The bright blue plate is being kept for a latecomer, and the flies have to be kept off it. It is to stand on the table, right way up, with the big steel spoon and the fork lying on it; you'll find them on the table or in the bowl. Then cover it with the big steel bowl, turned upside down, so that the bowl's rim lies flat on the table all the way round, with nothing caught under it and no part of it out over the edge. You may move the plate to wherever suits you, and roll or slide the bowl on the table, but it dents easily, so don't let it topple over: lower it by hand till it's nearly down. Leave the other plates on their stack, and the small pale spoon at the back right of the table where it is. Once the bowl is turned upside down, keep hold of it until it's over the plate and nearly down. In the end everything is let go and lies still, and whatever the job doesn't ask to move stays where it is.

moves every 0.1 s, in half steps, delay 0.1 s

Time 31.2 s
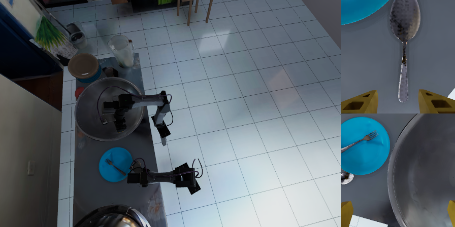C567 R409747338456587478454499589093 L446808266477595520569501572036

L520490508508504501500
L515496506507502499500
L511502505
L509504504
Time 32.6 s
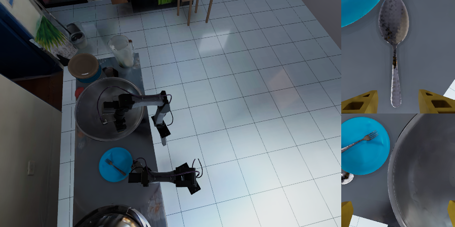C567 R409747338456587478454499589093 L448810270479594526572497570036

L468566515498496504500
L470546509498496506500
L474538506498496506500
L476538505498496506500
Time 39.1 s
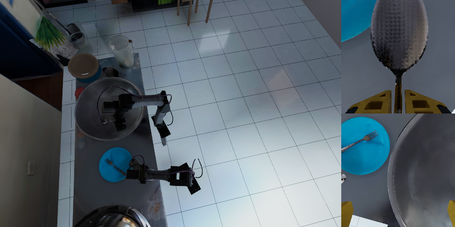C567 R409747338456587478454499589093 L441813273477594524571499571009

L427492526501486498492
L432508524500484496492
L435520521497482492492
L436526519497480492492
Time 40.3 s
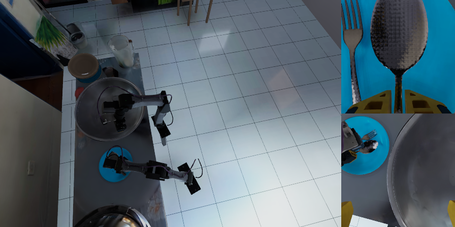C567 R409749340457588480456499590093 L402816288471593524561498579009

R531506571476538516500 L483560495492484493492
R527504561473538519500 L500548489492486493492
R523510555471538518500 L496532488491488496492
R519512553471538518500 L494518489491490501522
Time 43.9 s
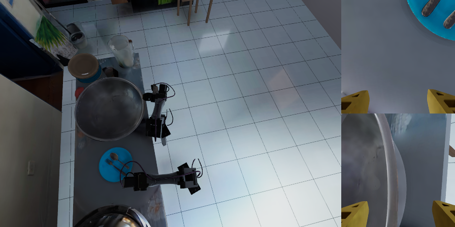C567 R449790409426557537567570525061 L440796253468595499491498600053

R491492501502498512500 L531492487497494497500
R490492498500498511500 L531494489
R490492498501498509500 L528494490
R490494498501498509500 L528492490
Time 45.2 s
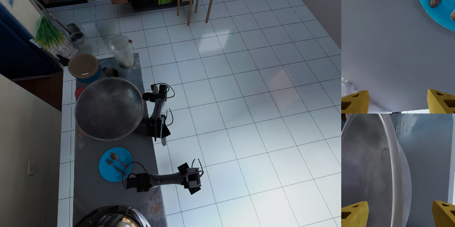C567 R448789409423552537563574525060 L445795251469595497488499599053

R446538526501502498495 L560474453501478503500
R453536541503508497500 L565466451500474504500
R464526552508514497500 L568470454499474502500
R468522556510516496500 L573478454500474500500
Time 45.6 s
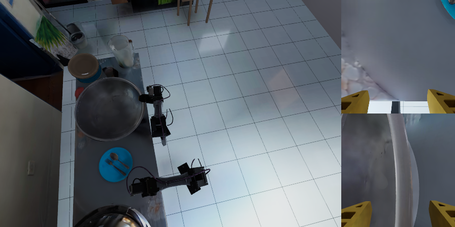C567 R438796408420552530560576527055 L453791243467594493476499597053

R484508550510516496460 L573480454501474498507
R497496540512514496460 L573480454501474498507
R505490535512514496465 L572480456500474500508
R512496529509514495482 L572482456500474500505
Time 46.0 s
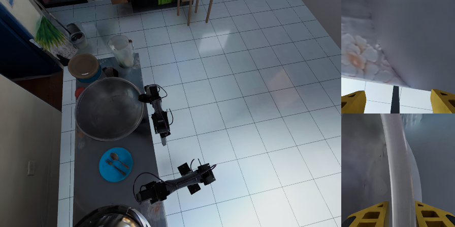C567 R434799411420552531560576526018 L465787234467594487461499592061

R510496528508514497483 L573482459498476499507
R509494525507512499484 L571482458499476497505
R508494523505512498490 L572482460499478497507
R505492519504510500490 L572482460499478497505
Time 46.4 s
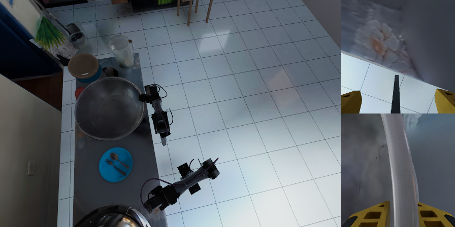C567 R434800412422553533562574527016 L477783226468593480444499583069

R503492514502508501490 L572480462498480499507
R501492509 L569478463500482500505
R498492504 L566476465499482502500
R497492501 L564472466498484504500
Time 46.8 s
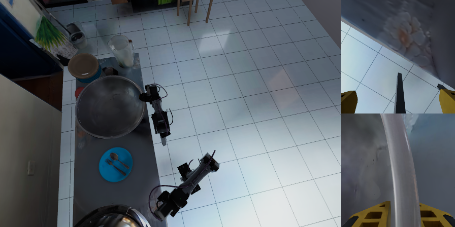C567 R435800415425554538565572525015 L490780218474593473429501570077

R496492498 L553468470498486506500
R494492498 L541464474497490507500
R496492498 L526464478496496509500
R496492498 L508470486496504509500
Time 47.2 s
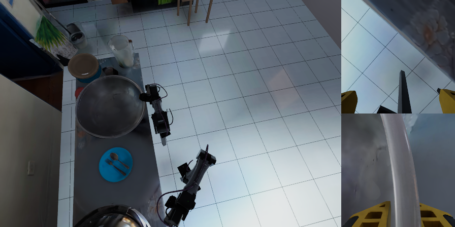C567 R435800415425554538565572525015 L502778212480593469418502557077

R496492498 L503472488496506509500
R496492498 L501472487494506508500
R496492498 L503470486494502508500
R496492498 L501470487494504508500
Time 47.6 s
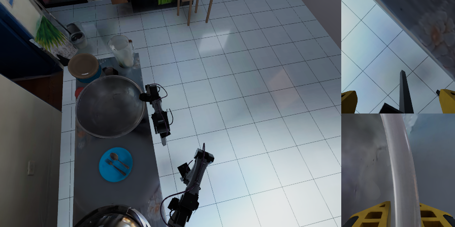C567 R435800415425554538565572525015 L507777210482593468415501553077

R496492498 L498472488494504508500
R496492498 L497472486494506508500
R496494498 L497474486494504508500
R496494498 L497472486494504508500
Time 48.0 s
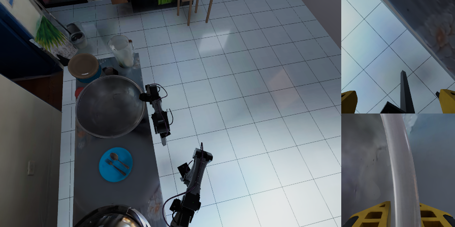C567 R436800415425554538565572525015 L509776209483593467413502550077

R494494498 L491476490494508508500
R494494498 L486478492494510508500
R494494498 L481478492494510508500
R494494498 L481480492495510507500
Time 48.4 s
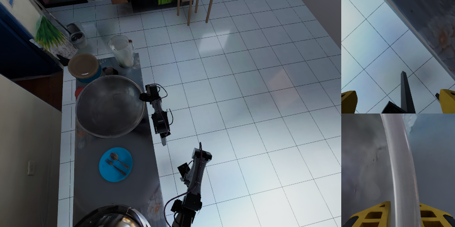C567 R436800415425554538565572525015 L511775208483592466412502548077

R494494498 L483478493495510507500
R494494498 L483480493495510507500
R496494498 L483484493497508507500
R496494498 L489492495498506504500
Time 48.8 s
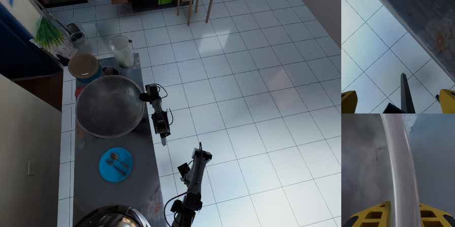C567 R436800415425554538565572524015 L510773208481592465413501550077

R496494498 L493498497
R496494498 L495500496
R496494498
R496494498
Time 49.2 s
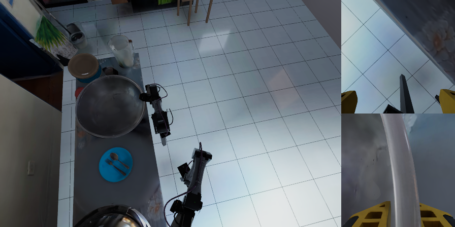C567 R436800415425554538565572524015 L509773208479591465414500551077

R496494498
R497494497
R496494498
R482472508504492495490
R466450519507488488490
R448422531513482479490
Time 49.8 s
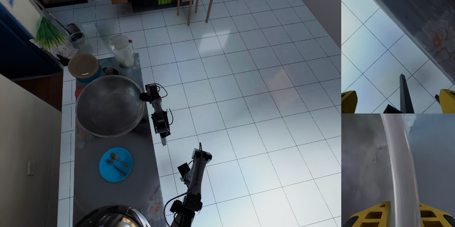C567 R435799416426556538566571523015 L509773207479591465414500551077

R437406533516478476490
R427396531520474473490
R421390528520472472490
R416388522525472471490
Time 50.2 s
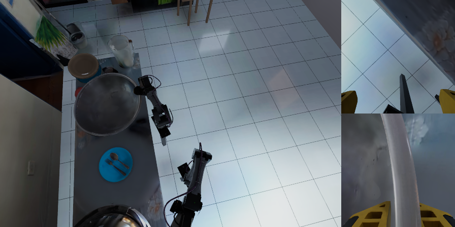C567 R426786422433566533574560531015 L509773207479591465414500552077

R414386515527472470490
R416384509530474469490
R417382507530476469490
R425378504536476469490
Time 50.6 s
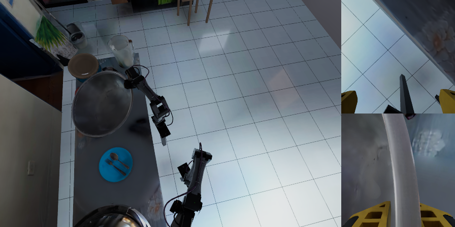C567 R412770425441576529578544544015 L509773207479591465414500552077

R430372502543476470490
R443366496551474471490
R455362494557474471490
R473372491561476473490
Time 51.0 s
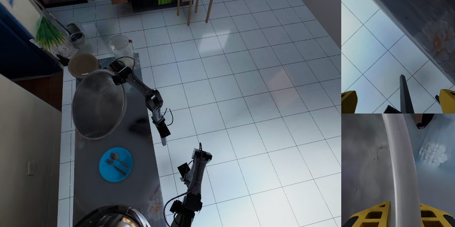C567 R399754423451582530578526557015 L509773207479591465414500552077

R487386490565480473490
R497404490570484472490
R501412492574486472490
R505418493579488470490
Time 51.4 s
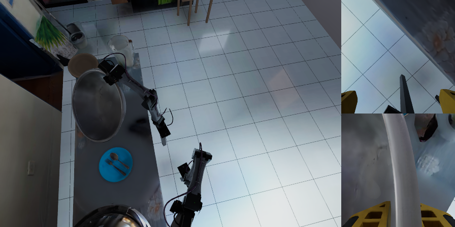C567 R393740416455581538571507570015 L509773207479591465414500552077

R510420496583492467490
R512420496587494467490
R513414495590496470488
R515410491595498468488
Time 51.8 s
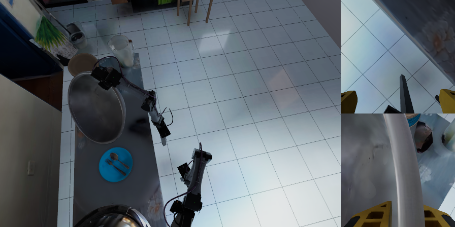C567 R389733405454575548563489577013 L509773207479591465414500552077

R521406491601502466488
R525408491602506468490
R529410497601510470490
R532412507599514474490
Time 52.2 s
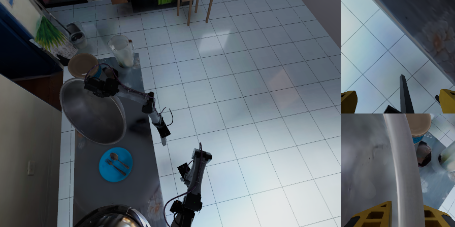C567 R384725391448565556553474580013 L509773207479591465414500552077

R534410505598516477490
R534410501600516478490
R531410493601514481490
R529412488602514483490
